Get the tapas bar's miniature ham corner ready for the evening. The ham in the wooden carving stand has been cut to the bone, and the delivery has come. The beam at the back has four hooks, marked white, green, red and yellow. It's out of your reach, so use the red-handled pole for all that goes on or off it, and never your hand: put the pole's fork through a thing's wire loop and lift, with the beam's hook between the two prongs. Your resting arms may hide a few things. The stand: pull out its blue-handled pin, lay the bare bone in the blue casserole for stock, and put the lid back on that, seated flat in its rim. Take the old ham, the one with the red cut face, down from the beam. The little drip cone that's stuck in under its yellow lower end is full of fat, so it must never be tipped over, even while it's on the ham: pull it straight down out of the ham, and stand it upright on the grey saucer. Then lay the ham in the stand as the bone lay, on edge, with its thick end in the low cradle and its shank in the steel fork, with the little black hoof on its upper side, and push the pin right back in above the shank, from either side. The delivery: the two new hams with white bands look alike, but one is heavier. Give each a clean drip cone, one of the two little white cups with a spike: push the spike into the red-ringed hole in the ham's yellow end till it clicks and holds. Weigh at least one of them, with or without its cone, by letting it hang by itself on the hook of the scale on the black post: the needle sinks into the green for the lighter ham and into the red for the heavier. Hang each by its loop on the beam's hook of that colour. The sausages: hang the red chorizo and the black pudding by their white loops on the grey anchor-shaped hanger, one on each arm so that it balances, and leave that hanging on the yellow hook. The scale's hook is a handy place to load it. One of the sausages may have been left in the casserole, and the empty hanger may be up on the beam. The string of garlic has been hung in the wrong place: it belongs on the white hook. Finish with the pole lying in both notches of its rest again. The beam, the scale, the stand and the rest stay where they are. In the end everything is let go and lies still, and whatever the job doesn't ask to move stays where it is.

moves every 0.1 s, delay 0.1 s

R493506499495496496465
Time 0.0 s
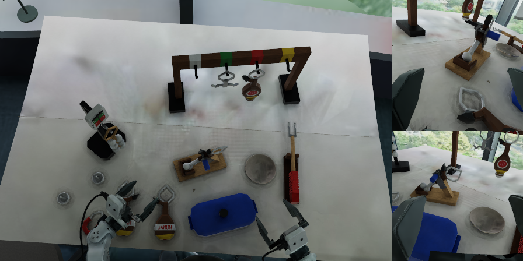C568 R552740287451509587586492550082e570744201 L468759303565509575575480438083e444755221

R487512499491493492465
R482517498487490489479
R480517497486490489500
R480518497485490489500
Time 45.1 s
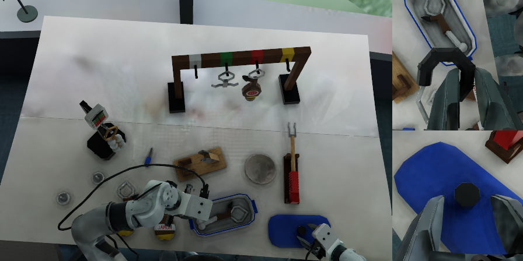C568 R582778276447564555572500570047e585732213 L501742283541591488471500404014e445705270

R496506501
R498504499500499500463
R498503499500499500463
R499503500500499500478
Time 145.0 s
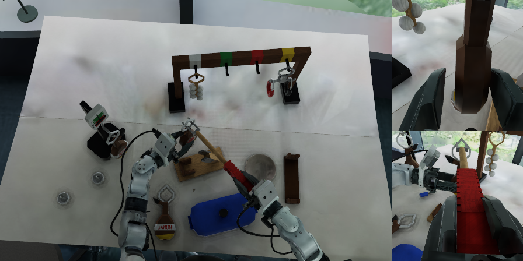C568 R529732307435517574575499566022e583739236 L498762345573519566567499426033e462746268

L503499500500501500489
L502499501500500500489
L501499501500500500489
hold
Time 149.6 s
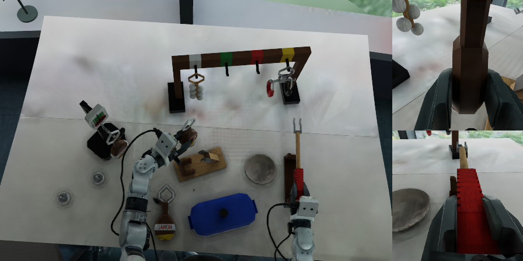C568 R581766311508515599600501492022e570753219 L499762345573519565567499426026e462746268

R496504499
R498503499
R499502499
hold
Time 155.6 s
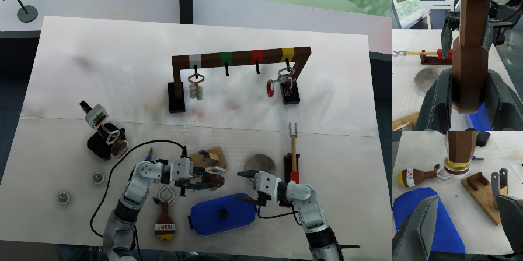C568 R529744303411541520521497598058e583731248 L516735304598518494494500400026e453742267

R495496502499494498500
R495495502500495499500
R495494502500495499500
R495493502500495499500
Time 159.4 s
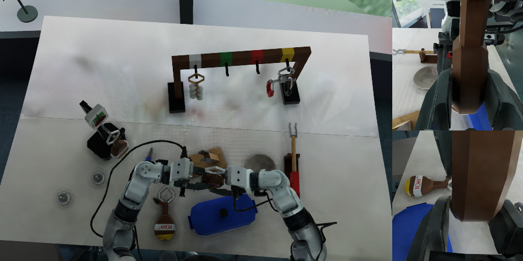C568 R513747304410543505505499600035e574733260 L516736304598518494494499400026e453742267

R500516499 L501497499
R500516499 L501497499
R501512502
R503511502
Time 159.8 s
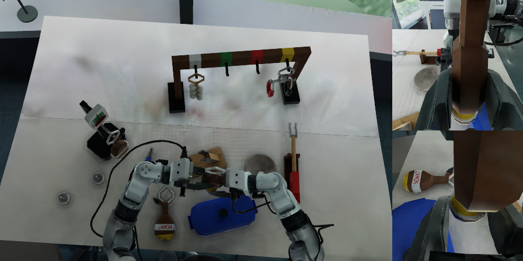C568 R512752303410543504505500600035e573735259 L516735304598518494493500400026e453742267

R505510501
R505507501
R506504501
R507503501
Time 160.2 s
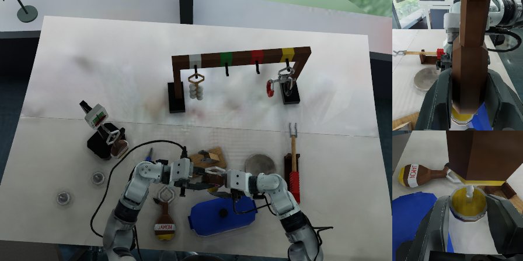C568 R514756304410544505506499600035e573736258 L516735304598518493493500400026e453742267

R508503500
R509503501
R507501501
R505500502
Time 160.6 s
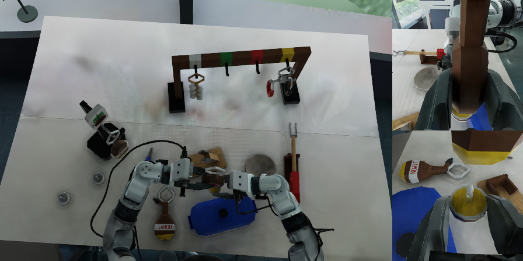C568 R515757303410544505505500600035e573737257 L516735304598518493493500400026e453742267

R503499501
R503498501
R502498501
R502498501
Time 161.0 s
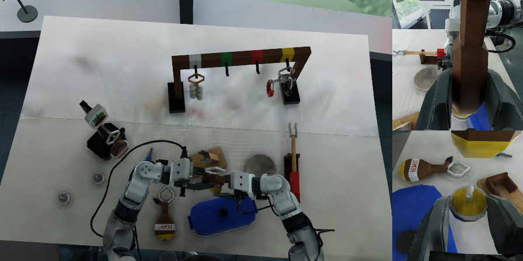C568 R516758303410544505505500600035e573737257 L516735304598518493493500400026e453742267

R501498501
hold
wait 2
R508502506500508500490 L495505505499497507490
R515506511499515501490 L489511509498495514490
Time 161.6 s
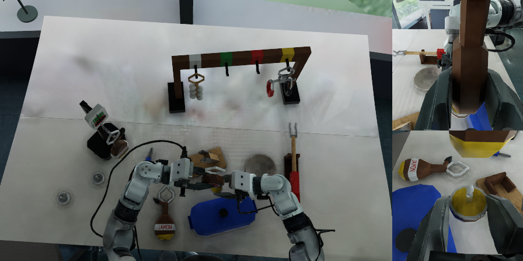C568 R517758304410544506506499600035e574737256 L516735304598518494494500400026e452741267

R520507514499521501490 L484517513497493520490
R520506516500522502490 L483521514496492521490
R521505517500523502490 L482522515495491522490
R521504517500523502490 L480522516495490522490
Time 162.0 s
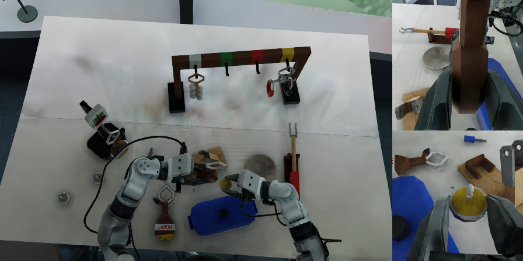C568 R524761308414544526530501595035e577738251 L512739308592538501501499400026e450736269

R523504517500523501490 L479522516495490522490
R523505517501523501490 L479522516495490522490
R523506517501523501490 L478522516495490522490
R523506517500523501490 L477522516495490523490
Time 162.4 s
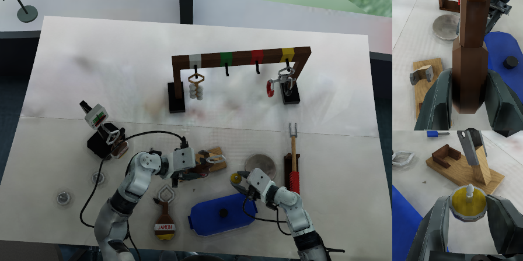C568 R533764313425544550556501583035e579740245 L507744313580560507511497401026e450729272

R522506517500523502490 L476523516495489523490
R523506516500523502490 L475522516496489523490
R524507515500523502490 L475522516496489522490
R523507515500523501490 L476520515496490522490
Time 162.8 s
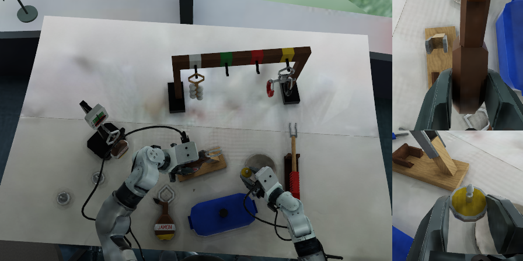C568 R541767319442543569577502564035e579743242 L500750318560579512522498402026e453724275

R515505510500515501490 L482515511497492515490e507487505
R513504508500513501490 L485515510498493513490
R514505508500513501490 L488515508497494510490
R514507507499513501490 L488514509498494510490
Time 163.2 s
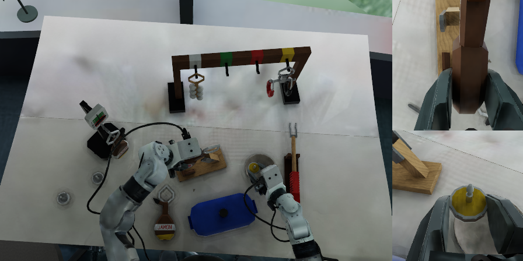C568 R547768323456542580588502547035e577745241 L496755322544589513528500404026e456720277

R511506505499510500490 L489510508499495508490
R509506504499508500490e493507499 L493508507500496506490
R508506503499507500490e493507499 L496508506501497504490
R509505504500507499490 L498508506501498502490
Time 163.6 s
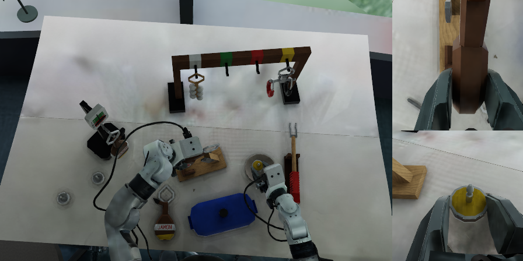C568 R550769325465541584593504537035e575747241 L495759323538592513531500405026e459719278

R510505504500507498490 L498508505
R508506503499507499490 L498509505
R507505503499506499490 L498507504
R504504501499504499490 L496505504
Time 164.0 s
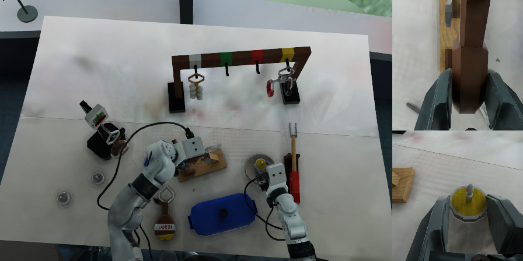C568 R553770327472541587596504529035e574748241 L497761324537592513531501405026e461720279

R502503500 L495503503
L495502503
L495502503
R499502500 L495502503
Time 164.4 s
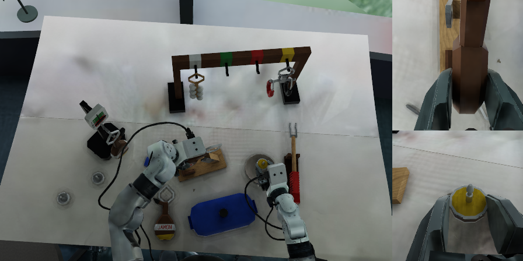C568 R555771327474542587596504527035e573749241 L497762324537592513531501405026e461721279

R499502500 L495502503
L497501502
L498501501
hold
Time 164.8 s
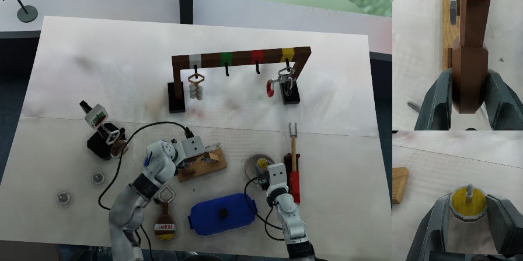C568 R555771327475542587596503526035e573749241 L496762325536592514532502405026e461721279

hold
hold
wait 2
R500507500501500500490 L502504501500501501490
R501514500 L504509503500502501490
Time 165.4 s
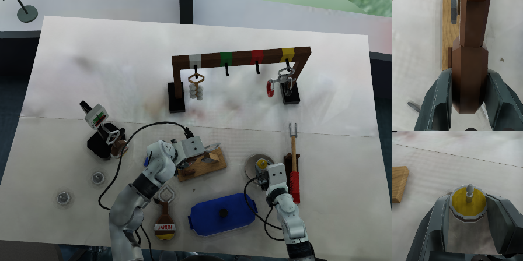C568 R554771327475542587596503526035e573749241 L496762325536592514533502405026e462721279

R502516500502500500490 L505513503
R502516500 L505514503
R501513499 L505513502
R501511499501500500490 L506513502
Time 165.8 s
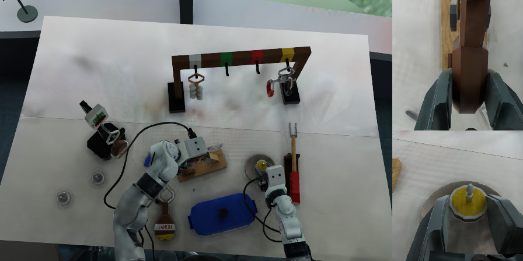C568 R555776327476541588597503525035e571750240 L498766326536592514531502405026e464722279

R500510499 L506513502
R500510499 L506511503
R500507499 L504508502
R499504499 L503507502
